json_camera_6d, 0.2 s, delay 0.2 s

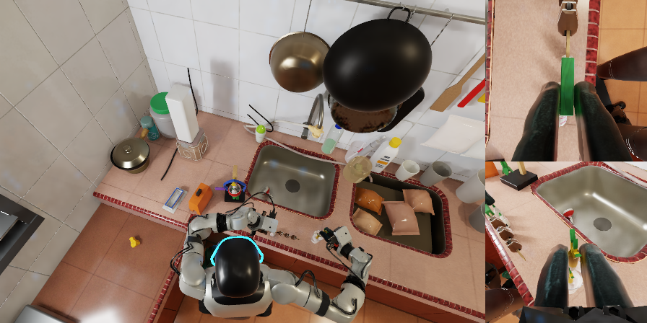R 323 278 1009, -48 -40 78, 85 -44 29, 9. L 96 279 1069, 48 47 74, -30 88 -36, 10. Camera 1131, 2 -54 -84
{"right": {"position": [0.323, 0.278, 1.009], "rotation": [-0.228, -0.803, -0.550, 0.847, -0.442, 0.295], "gripper": 0.009}, "left": {"position": [0.096, 0.279, 1.069], "rotation": [0.823, 0.043, -0.566, -0.297, 0.883, -0.365], "gripper": 0.010}}

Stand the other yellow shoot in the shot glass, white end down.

{"right": {"position": [0.324, 0.271, 1.020], "rotation": [-0.258, -0.824, -0.505, 0.845, -0.446, 0.295], "gripper": 0.005}, "left": {"position": [0.096, 0.279, 1.069], "rotation": [0.823, 0.043, -0.566, -0.296, 0.883, -0.365], "gripper": 0.000}}
